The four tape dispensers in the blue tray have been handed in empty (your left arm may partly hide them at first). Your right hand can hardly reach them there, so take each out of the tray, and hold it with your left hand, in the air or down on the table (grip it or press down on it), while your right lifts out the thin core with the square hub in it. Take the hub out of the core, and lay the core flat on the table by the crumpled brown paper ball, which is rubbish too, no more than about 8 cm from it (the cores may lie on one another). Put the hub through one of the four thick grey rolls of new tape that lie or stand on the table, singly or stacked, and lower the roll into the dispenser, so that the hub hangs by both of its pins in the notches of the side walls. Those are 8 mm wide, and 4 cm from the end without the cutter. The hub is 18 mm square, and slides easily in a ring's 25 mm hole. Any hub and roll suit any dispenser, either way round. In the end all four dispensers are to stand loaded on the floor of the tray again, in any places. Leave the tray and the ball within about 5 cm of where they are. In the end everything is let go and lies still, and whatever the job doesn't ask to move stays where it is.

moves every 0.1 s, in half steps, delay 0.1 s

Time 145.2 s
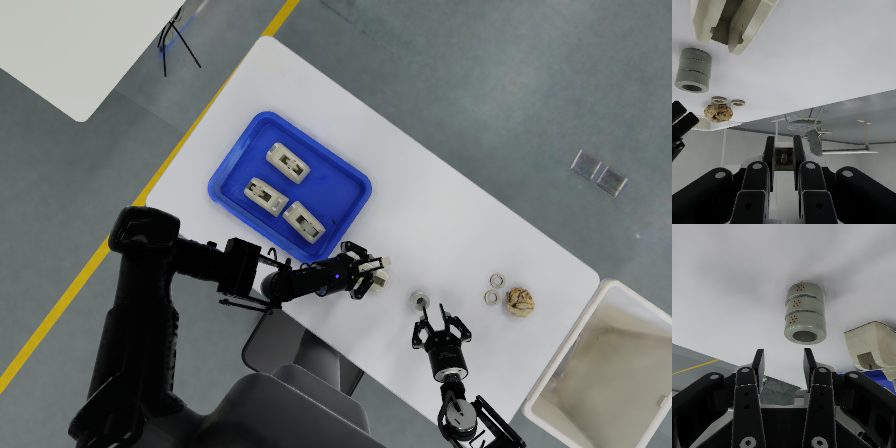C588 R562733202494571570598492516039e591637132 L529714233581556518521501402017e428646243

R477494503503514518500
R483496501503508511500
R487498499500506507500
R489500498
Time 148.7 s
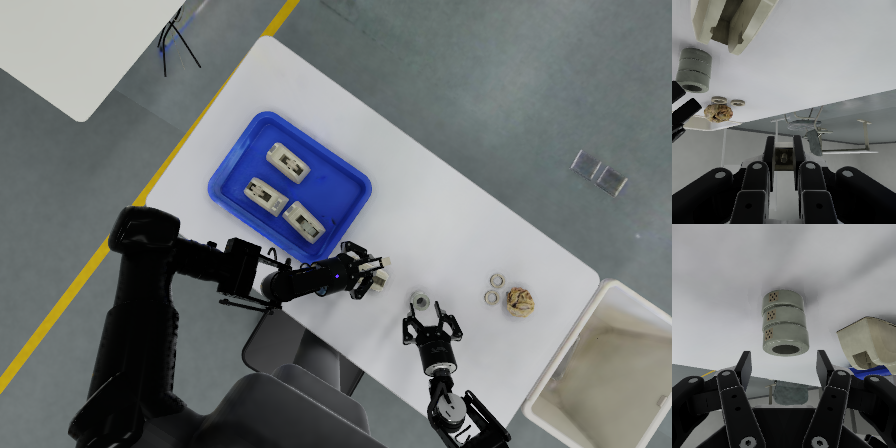C588 R557739204493569572600501508062e586644132 L529714233581556518521501402017e428646243

R497522510
R497516510
R498510508
R497506505500500500460
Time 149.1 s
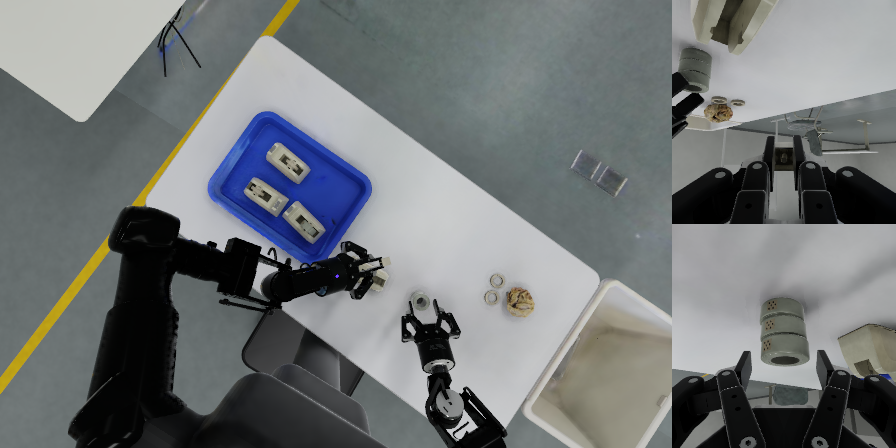C588 R557741204493569572600501508062e585646133 L529714233581556518521501402017e428646243

R497504505500500500460
R497502505500500500460
R498502503499500502460
R497502501499500502460
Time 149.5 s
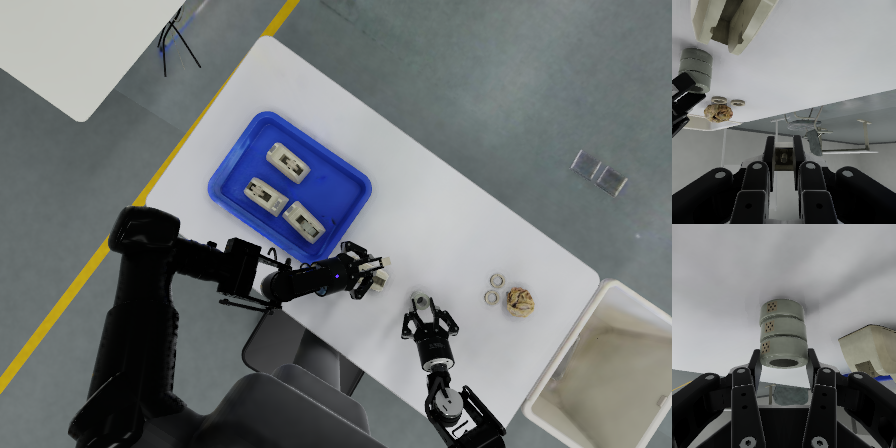C588 R557742205493569572600501508044e584646133 L529714233581556518521501402017e428646243

R497502501499500502460
R498492499
R498484499
R498472499
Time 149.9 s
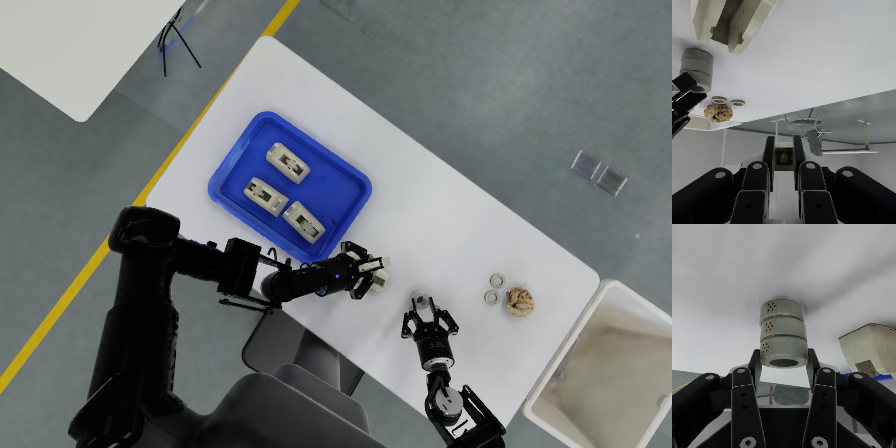C588 R557742205493569572600502508044e584646133 L529714233581556518521501402017e428646243

R501460498
R506454501e518478481
R505462503502470469490e519476495
R505470503506440439490
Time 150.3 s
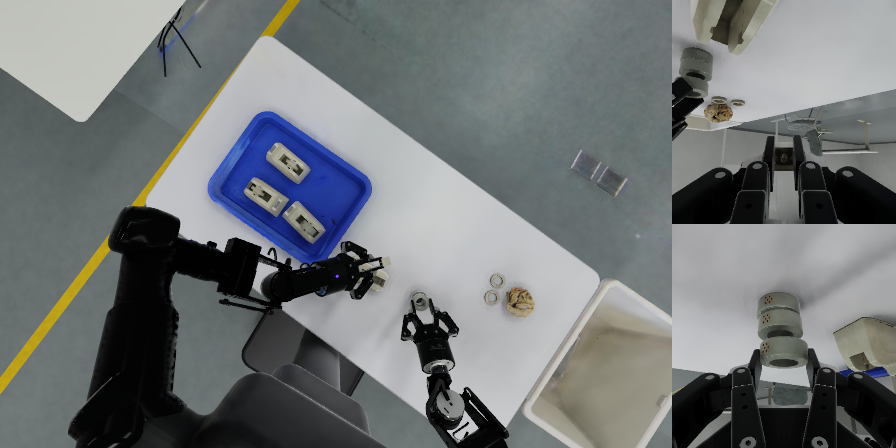C588 R556739204492569572600502508044e586644133 L529714233581556518521501402017e428646243

R505480503508414412490
R505486503511394392490
R507488504512384382490
R506488506514376375490e514472550
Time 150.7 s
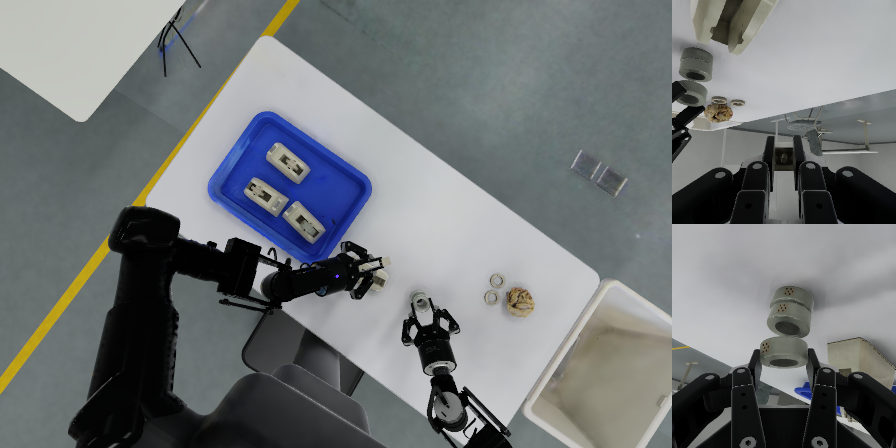C588 R558737204492571570589474537044e588642135 L529714233581556518521501402017e428646243

R504486509515372374490e512472554
R504486509516370372490
R504486509517368370490
R504488509517366370490
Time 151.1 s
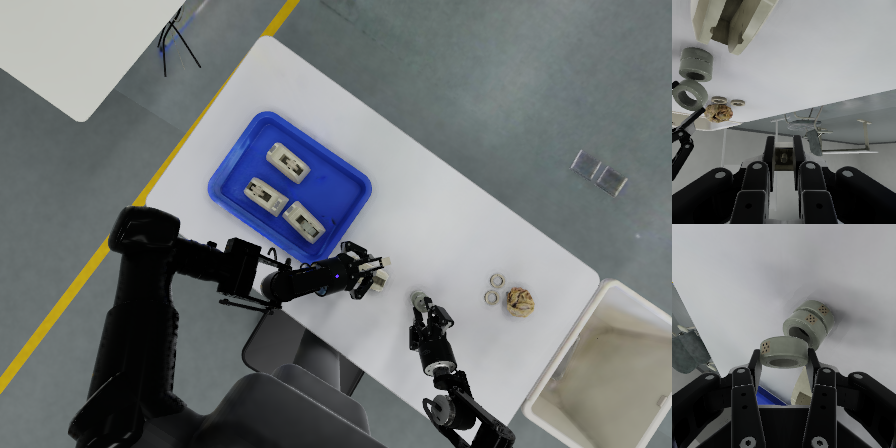C588 R559736205492573568541440569044e589638142 L529714233581556518521501402017e428646243

R504486509517366370490
R505486512517366370490
R505484512517366370490e493474559
R506484513518364371490e497482533
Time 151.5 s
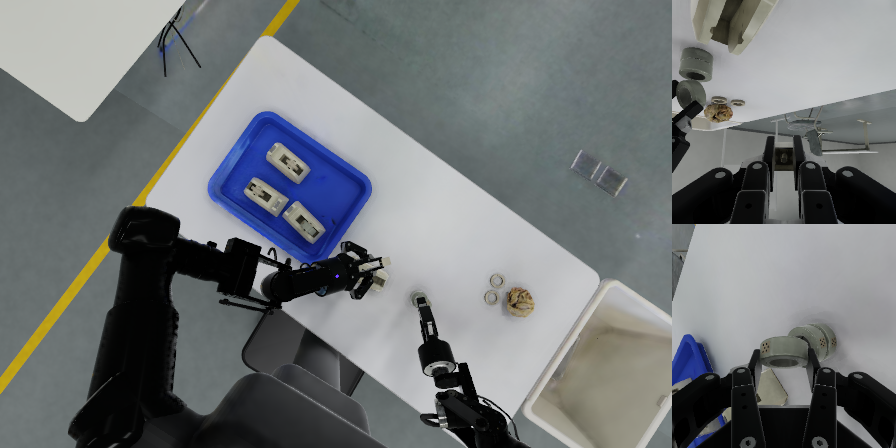C588 R559735206492574567470435569044e589635152 L529714233581556518521501402017e428646243

R506482513518364369490e498484522
R508484514521360363490
R515486506519380381490
R522486499519398397490e499490513
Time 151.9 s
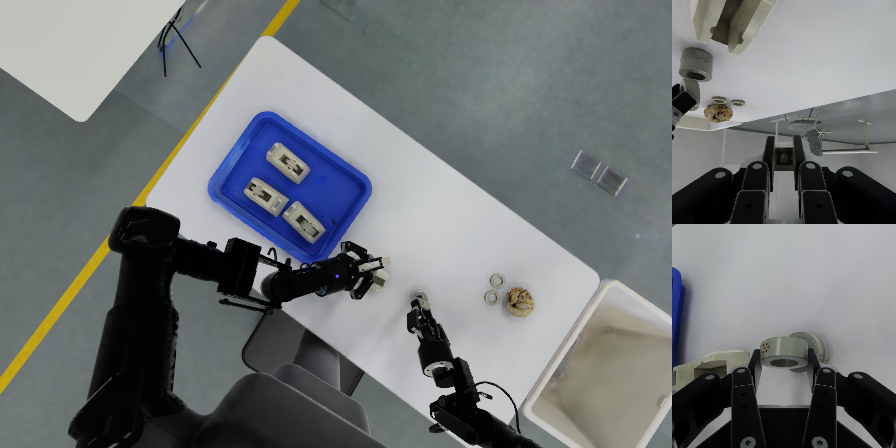C588 R557734206492576565420456541044e588633157 L529714233581556518521501402017e428646243

R527486493519416413490
R529486487519434432490
R527488481516450449490e514500469
R524492475512464465490e518504457
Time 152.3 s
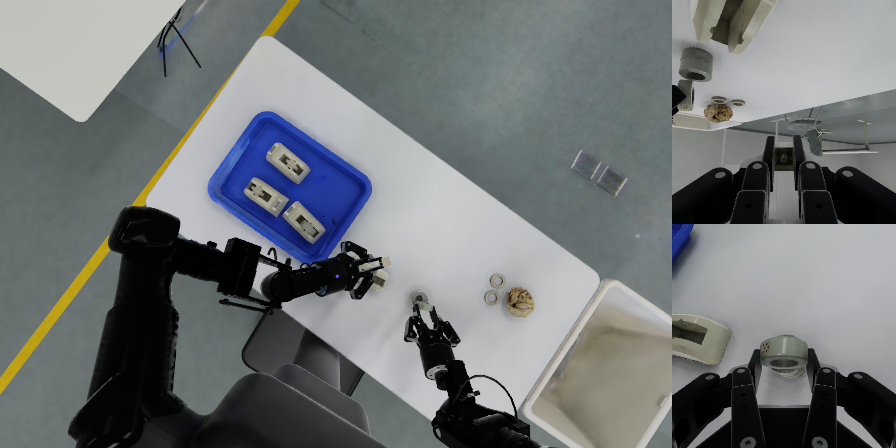C588 R559734205495575566403480515044e587633157 L529714233581556518521501402017e428646243

R524498468508474475490
R524502463505480480490
R525504461503482483490
R525506459502484485490e518504443
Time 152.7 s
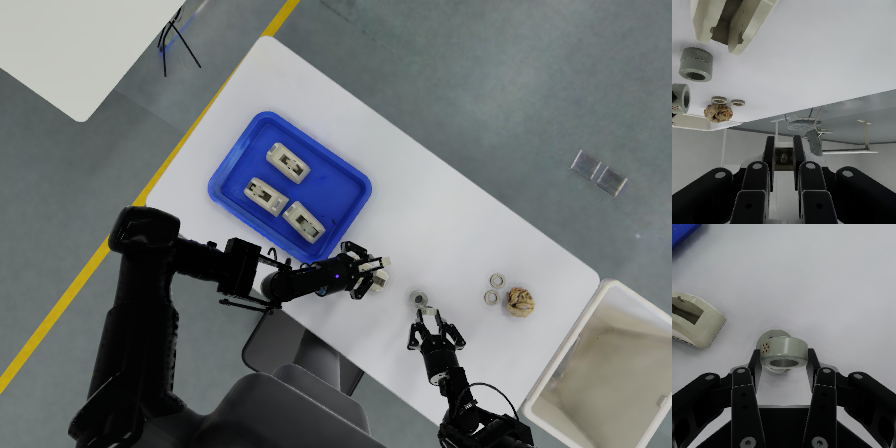C588 R561733202495573568400491503044e589633153 L529714233581556518521501402017e428646243

R526508457501486487490e518506439
R526508457501488487490
R522512462502490489490
R520518466501490491490
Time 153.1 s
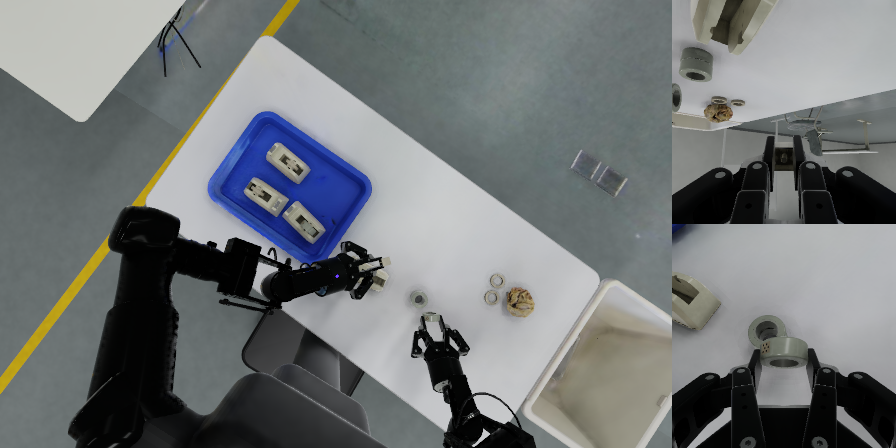C588 R563734198495573569400496497044e590634148 L529714233581556518521501402017e428646243

R515526474501492494490e499522446
R511532481500494496490e494528448
R505538487
R503544490
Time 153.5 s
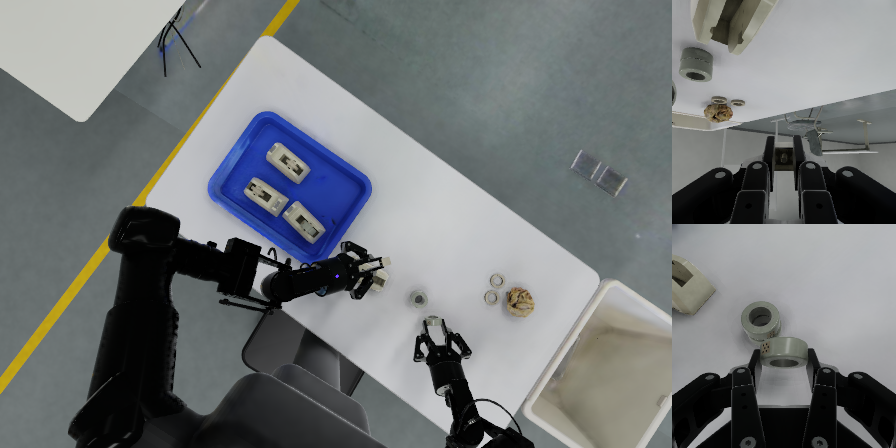C588 R565737195495572569400499494044e590637143 L529714233581556518521501402017e428646243

R502546492
R499540495e480536463
R496534495e482532464
R497530498
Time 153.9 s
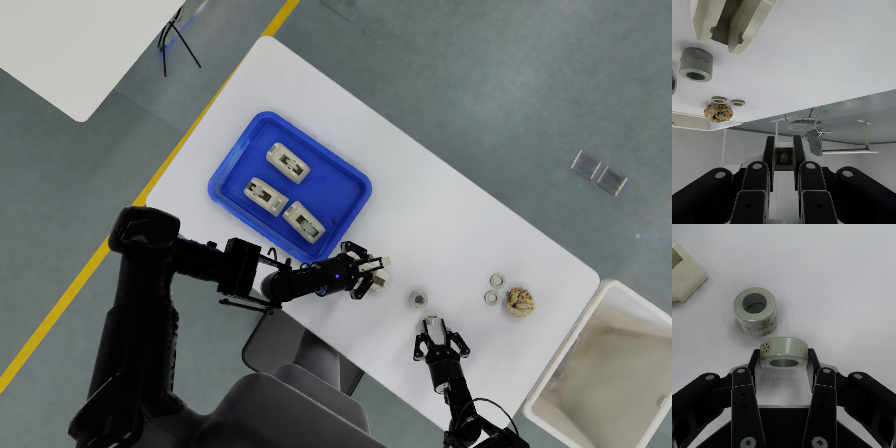C588 R565742195496572569400500494044e588640140 L529714233581556518521501402017e428646243

R498522496
R497514498
R497508498
R495506497
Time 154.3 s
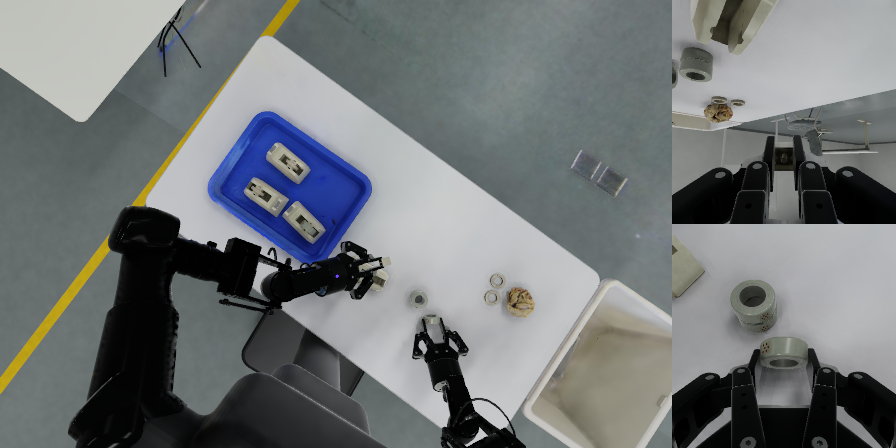C588 R565744195496572569400500494044e587643137 L529714233581556518521501402017e428646243

R496506495499500502520
R495506492497500501520
R495504492497500501516
R497500498
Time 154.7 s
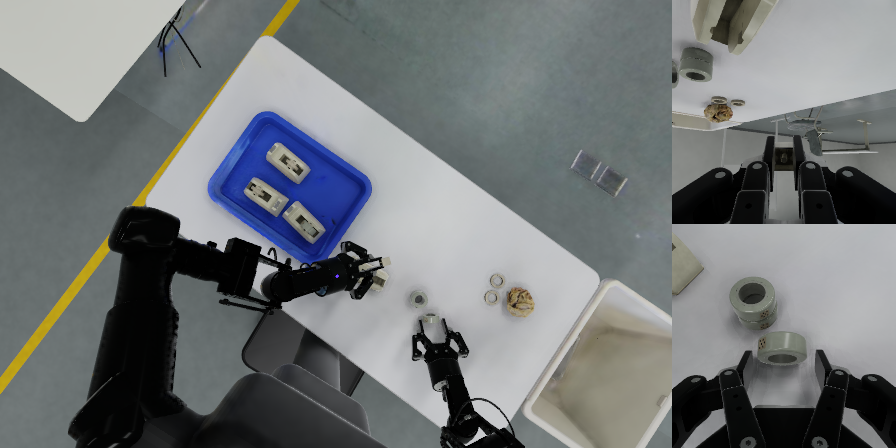C588 R565745194496572569400500494061e586643137 L529714233581556518521501402017e428646243

R496498500
R496498500
hold
R500490496
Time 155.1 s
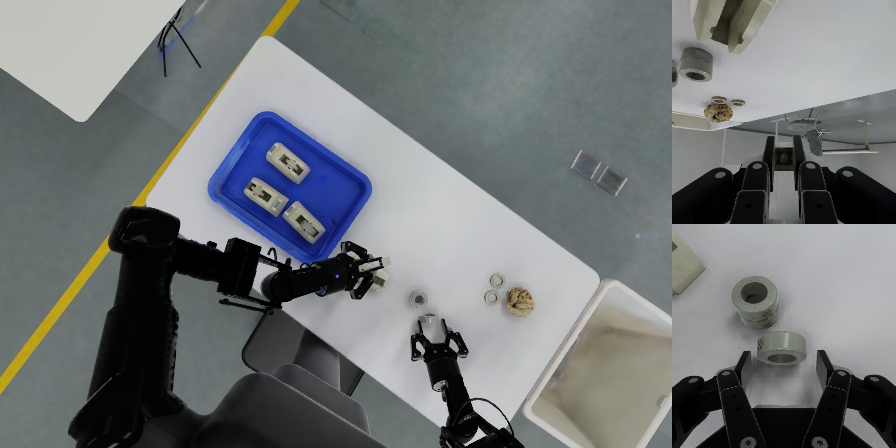C588 R565745194496573569400500494062e586643137 L529714233581556518521501402017e428646243

R503480490
R506472485e517480471
R507466484e520476463
R508460486
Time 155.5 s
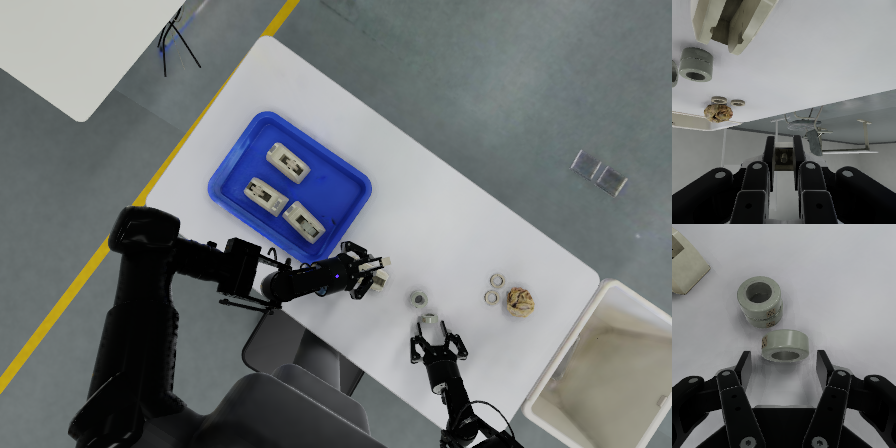C588 R564743193495573568400499494062e587642136 L529714233581556518521501402017e428646243

R505460484
R505458487
R505456491
R506452494e519466467
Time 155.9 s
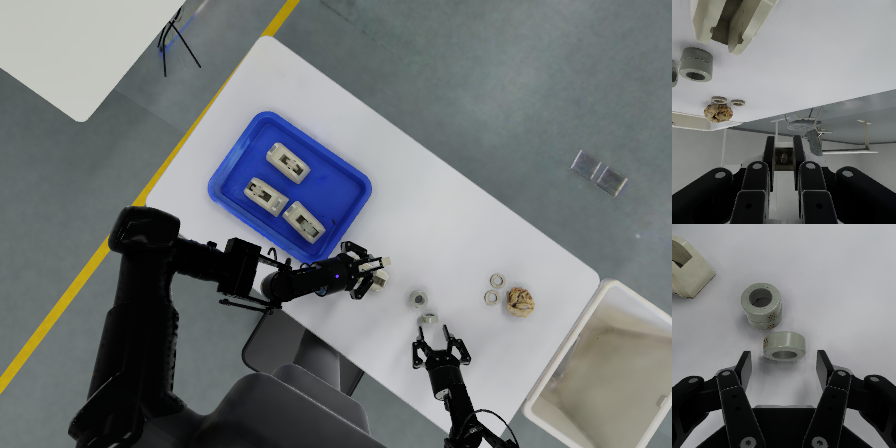C588 R564739191495573568400499494062e590638131 L529714233581556518521501402017e428646243

R505448499e519464467
R507446500
R505454499
R504466498
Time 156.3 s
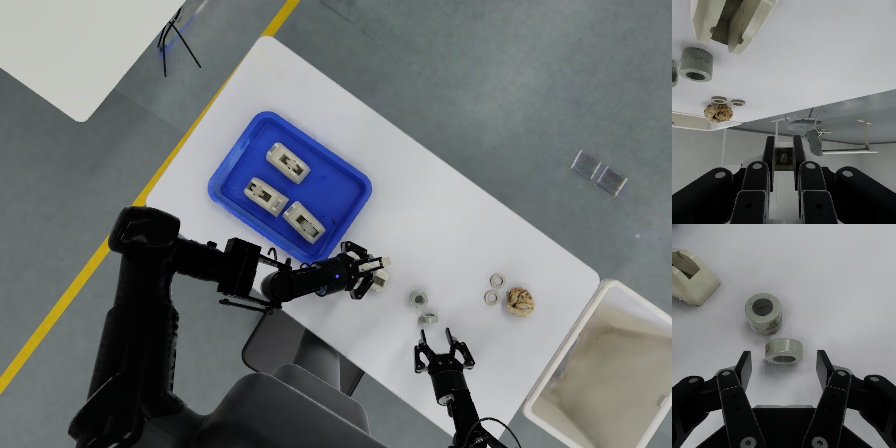C588 R565734191495573568400499494062e592635129 L529714233581556518521501402017e428646243

R504476500
R506484501
R506490501
R506492501
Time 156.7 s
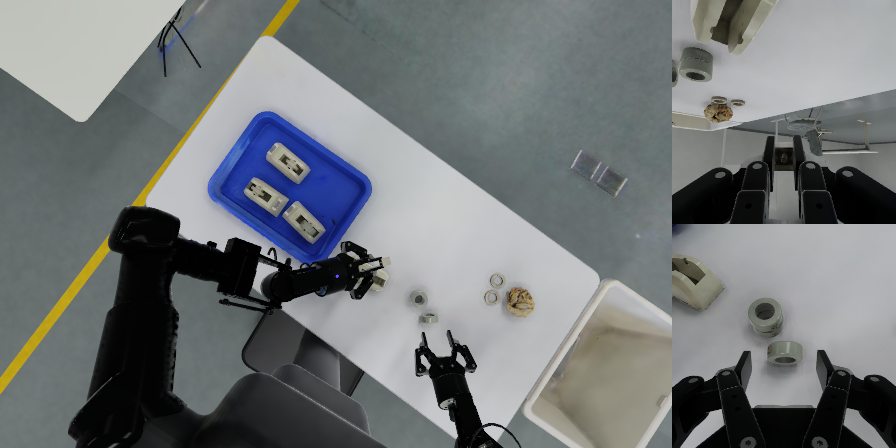C588 R564731190495573568400499494062e593633127 L529714233581556518521501402017e428646243

R505496503
R503498502
hold
hold
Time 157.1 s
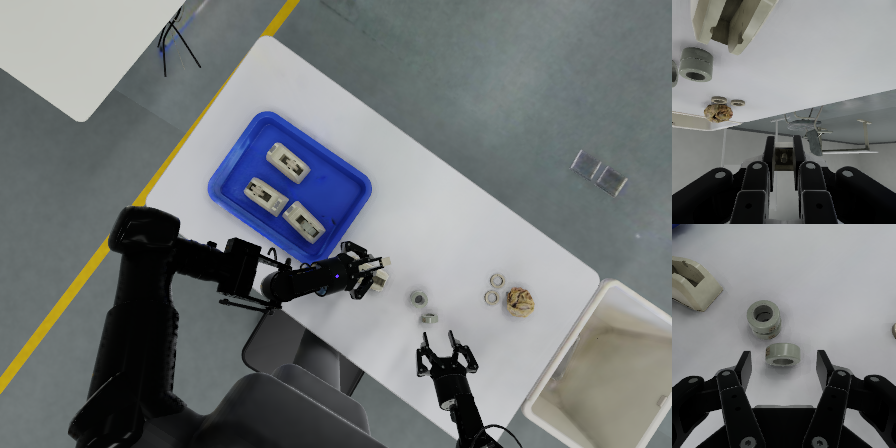C588 R565730191496573569400500494062e593632127 L529714233581556518521501402017e428646243

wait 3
R503504499e499502502
R509506501498504499500e501502503
R519510500496508500500e500500504
R533514499492514498500e502500508
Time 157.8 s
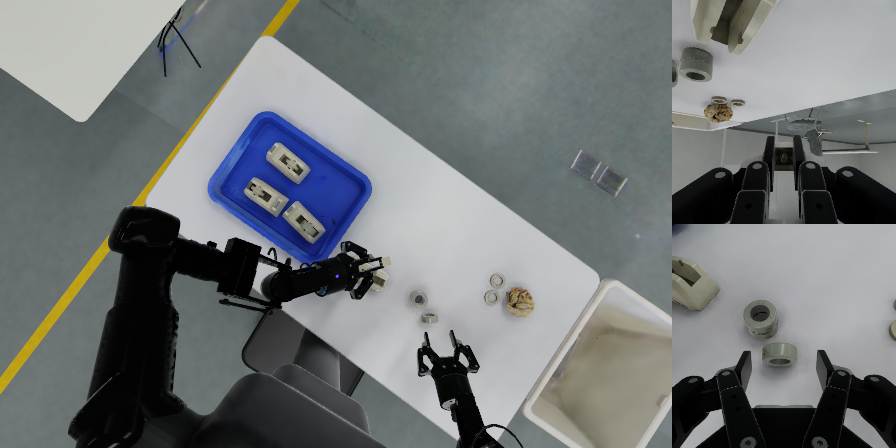C588 R566730191496573568400500495062e593632127 L529714233581556518521501402017e428646243

R549520499488520497500e502498513
R566524495484528495500e502496515
R581528492480534495500e503496518
R591530489475540495500e503494523
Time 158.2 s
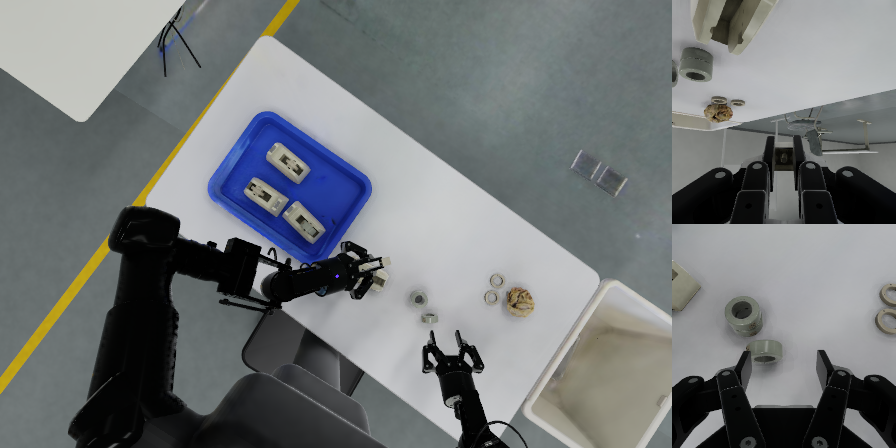C588 R573732191504576565400502504062e594632128 L529714233581556518521501402017e428646243

R601532483473546495500e505492526
R607532477470552496500e504492528
R608532471467558497500e505490531
R608530464466562498500e506488534
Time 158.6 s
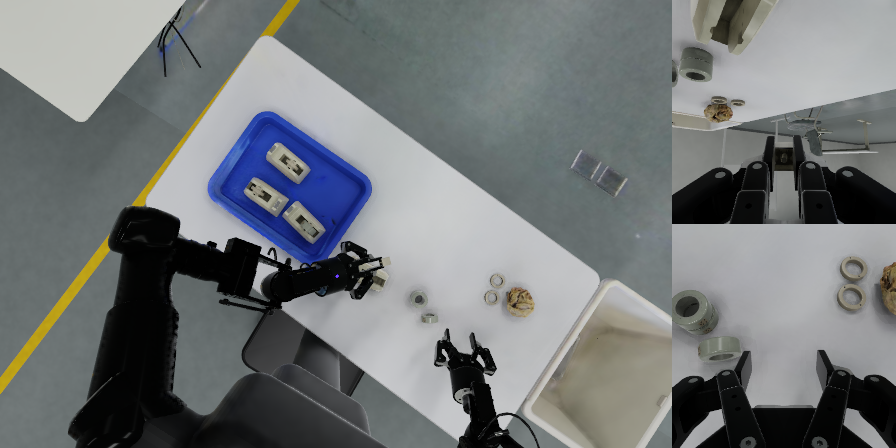C588 R583736189515581556402505519062e594631131 L529714233581556518521501402017e428646243

R602526458464566502500e506486536
R593522453462568505500e505484538
R579516449463570508500e504482540
R566512448462572513500e506482541
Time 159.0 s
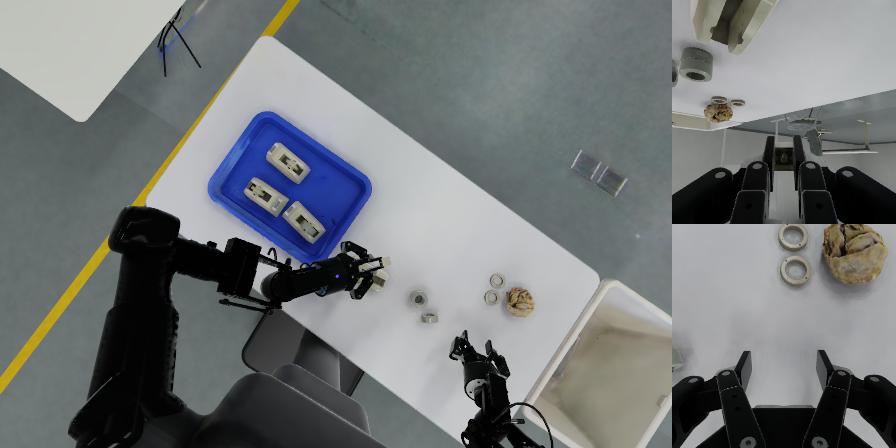C588 R596739185527588539410509542062e595630135 L529714233581556518521501402017e428646243

R548506450463572515500e505480543
R530500453464574521500e505478543
R511496458466574526500e502476543
R493490465468572530500e502476543
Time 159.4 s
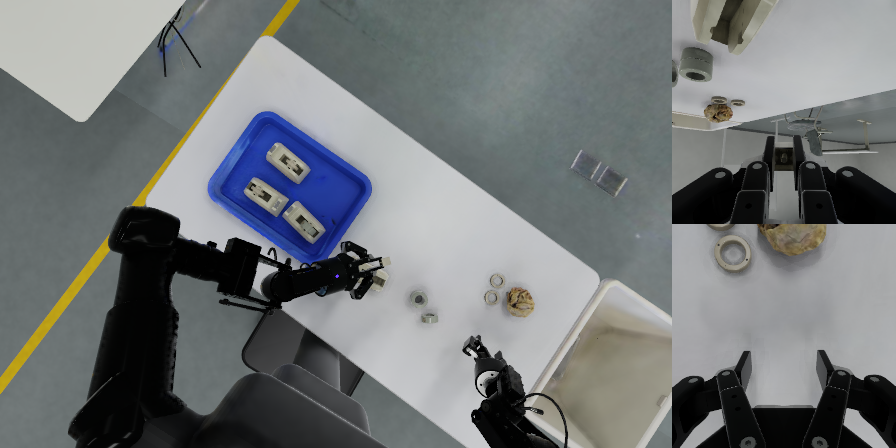C588 R604741179531594517424513564062e595628139 L529714233581556518521501402017e428646243

R473484475471572534500e502474543
R456478488475570539500e501472542
R441470502478566541500e502472540
R428464515483564544500e500472539
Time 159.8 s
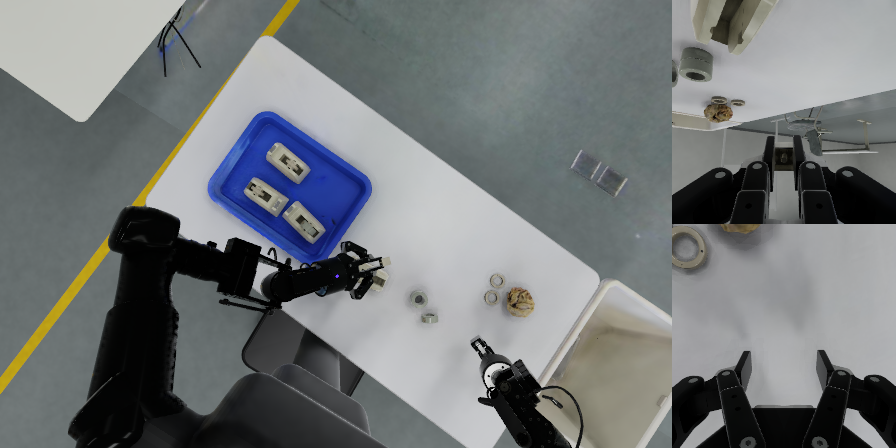C588 R603740174519598496446514583062e596624144 L529714233581556518521501402017e428646243

R419458531487560546500e501472538
R412454543490556548500e499472537
R408448553493552547500e497472536
R408444561496548546500e498472534
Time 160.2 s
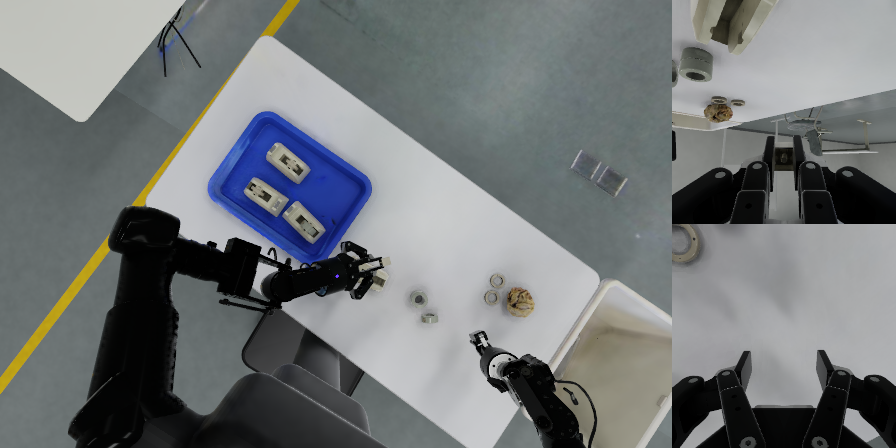C588 R596737176503599489463511592062e596622148 L529714233581556518521501402017e428646243

R408442569498544546500e498474531
R412440573501540545500e497474528
R418440575503536541500e496476526
R427440573505530538500e497478524
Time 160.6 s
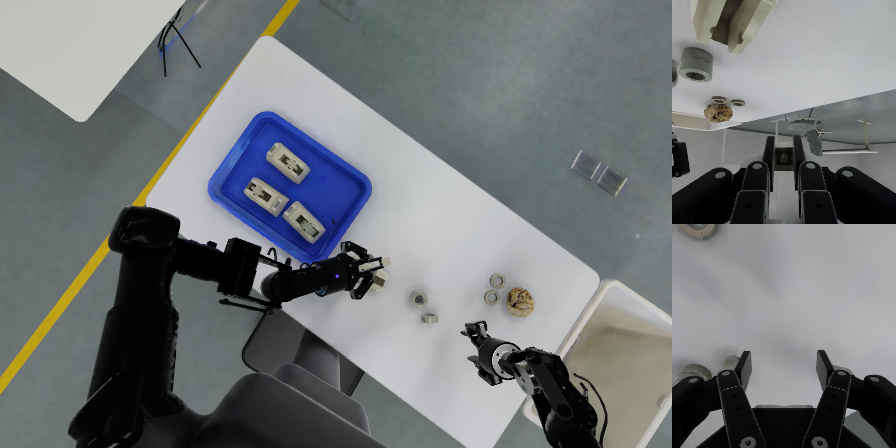C588 R586732182484598489478508597062e595619151 L529714233581556518521501402017e428646243

R434444568506526534500e498480520
R444450560506522529500e497482517
R453456551506516525500e498486515
R465466540505512519500e498490511
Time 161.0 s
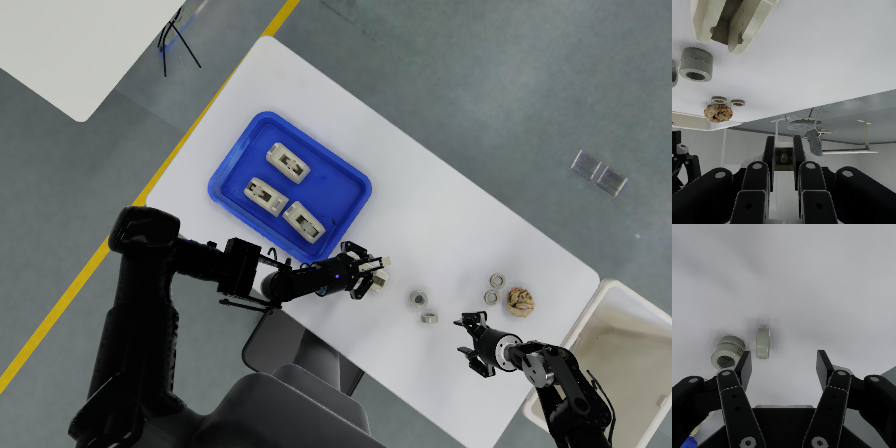C588 R579726189470595493489504599062e595617154 L529714233581556518521501402017e428646243

R476476528503508514500e498492508
R484484519502504508500
R490490513501502505500
R493492508
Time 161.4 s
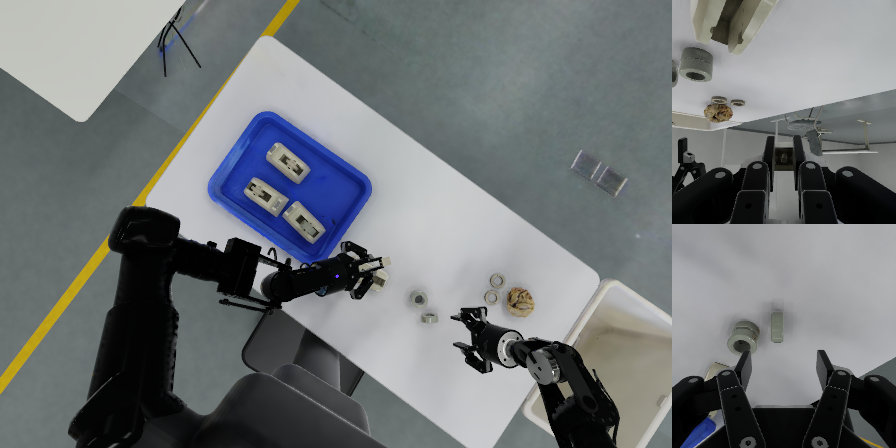C588 R576724192465594496492502600062e595616154 L529714233581556518521501402017e428646243

R494494506
R497496505
hold
hold
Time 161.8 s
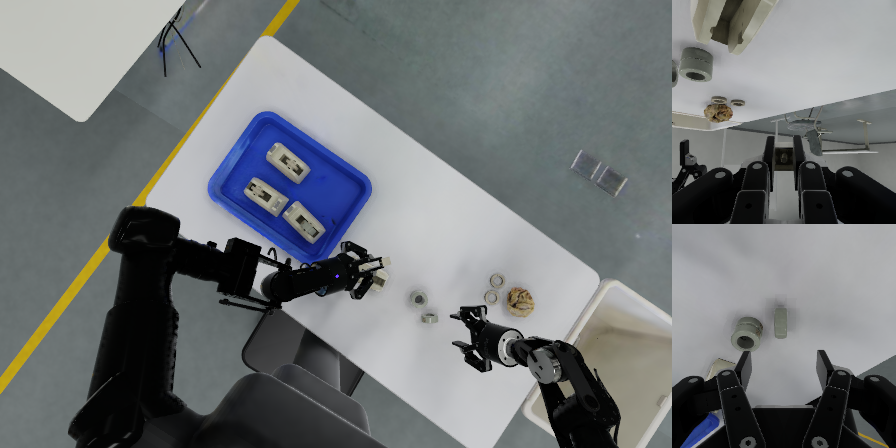C588 R575723193464593496493501600062e595616155 L529714233581556518521501402017e428646243

hold
hold
hold
hold
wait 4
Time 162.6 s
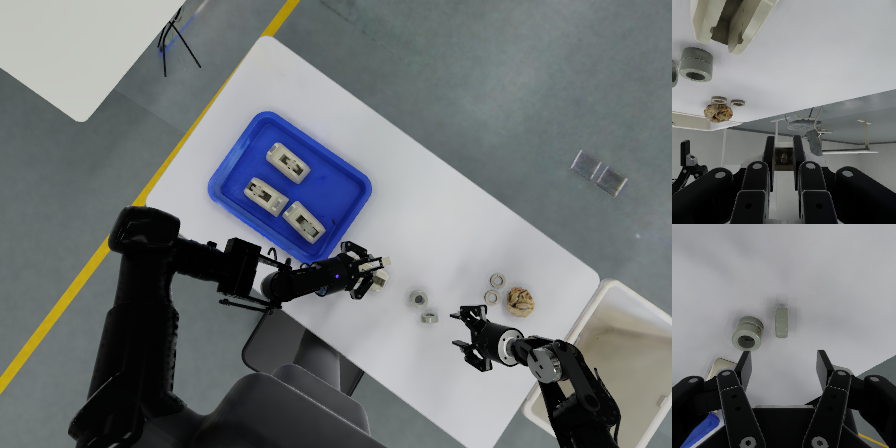C588 R575723193464593496492501600062e595616155 L529714233581556518521501402017e428646243

R497510498500502500478
R491520499500502500478
R487530499500502500486
R484538500e483512532
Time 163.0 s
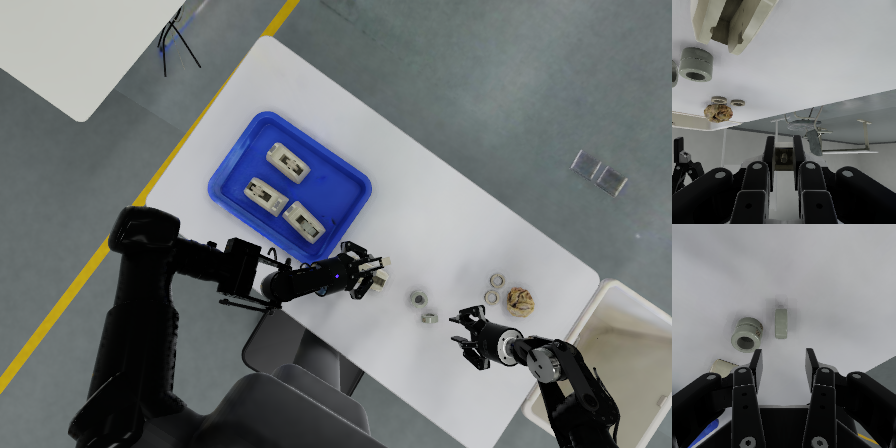C588 R575724193464593496493502600041e594616156 L529714233581556518521501402017e428646243

R484542500e480512537
R482544499
R484540504
R483540506
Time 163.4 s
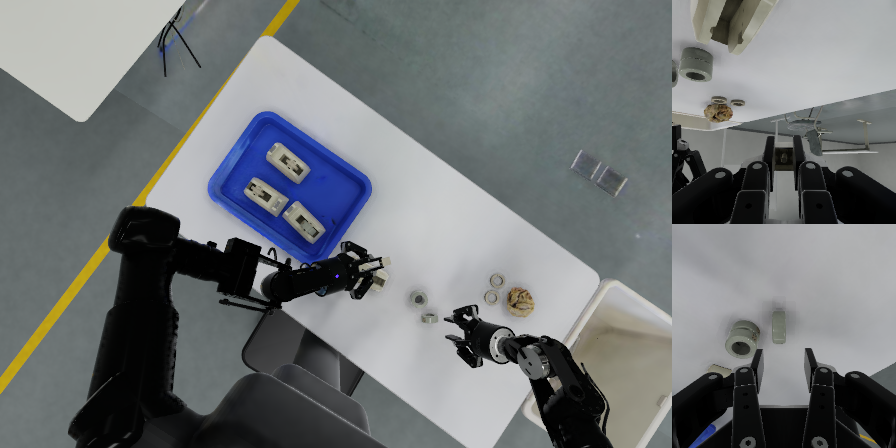C588 R573729192464593496493502600041e592618159 L529714233581556518521501402017e428646243

R483542506e475520539
R480544502e473522538
R481546500
R480544502
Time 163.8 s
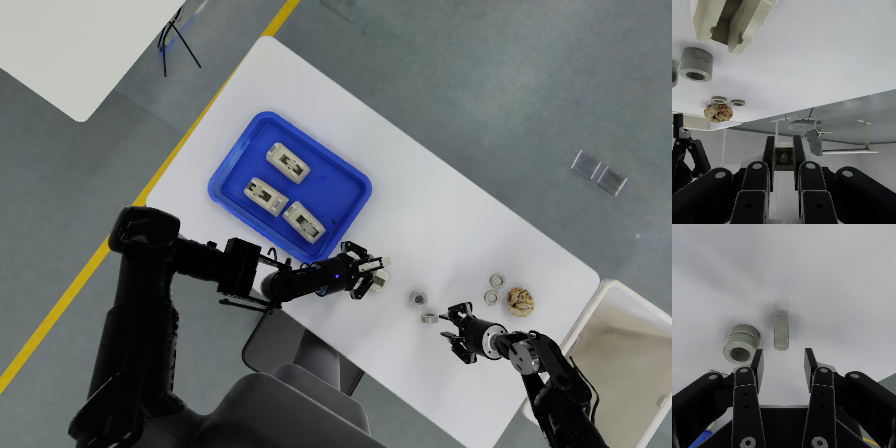C588 R571733193464593496493502600041e590621162 L529714233581556518521501402017e428646243

R480544502
R479544499
R481542500e471530525
R481538500e472528523
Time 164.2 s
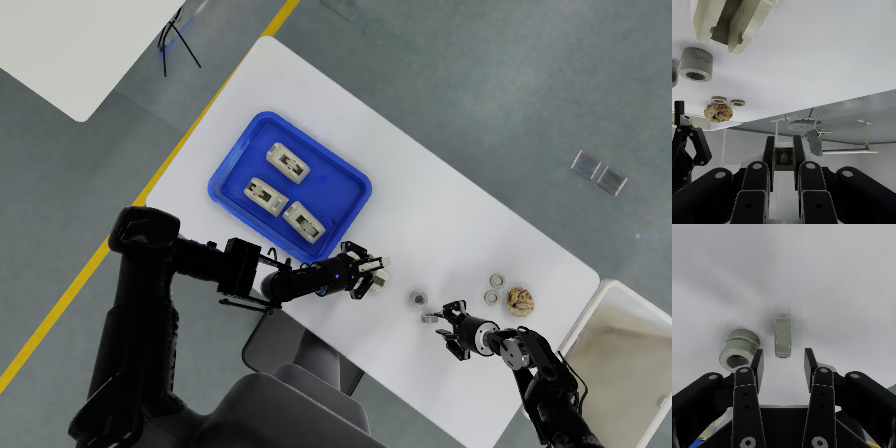C588 R570738193464593496493502600041e588623165 L529714233581556518521501402017e428646243

R484534500
R486528501
R490522501
R493514500
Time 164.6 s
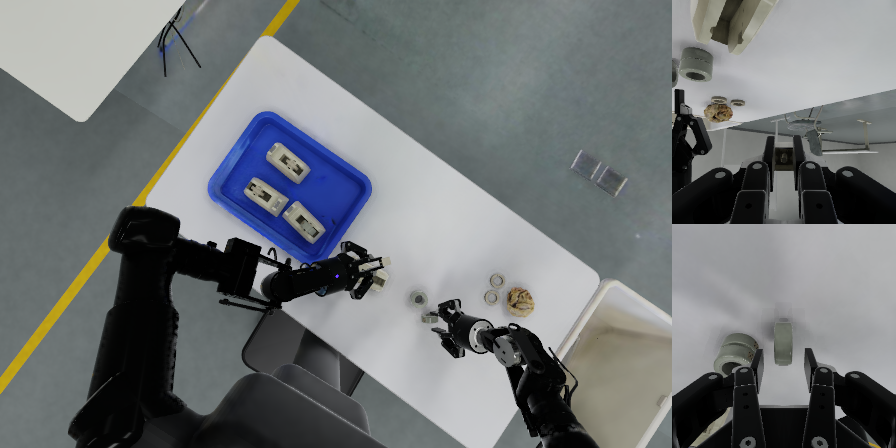C588 R568741193464593496493502600041e585626167 L529714233581556518521501402017e428646243

R493510500
R496506500
R496504500499500502460
R496502500499500502460
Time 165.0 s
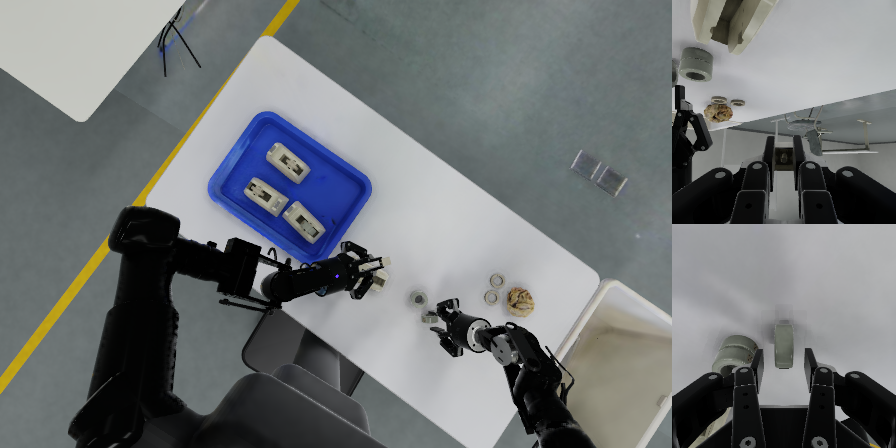C588 R568743193464593496493502600034e584627167 L529714233581556518521501402017e428646243

R496502500499500502475
R498502499500500500483
R499500497500500500483
R499500497500500500483
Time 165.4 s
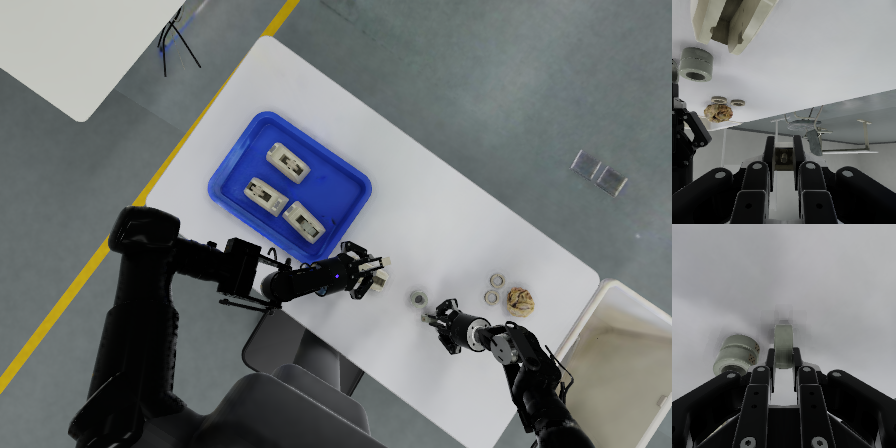C588 R568743194464593496493502600018e584627167 L529714233581556518521501402017e428646243

R499492497
R499482497
R499474497
R503466499e511458509
R507460504e512452512
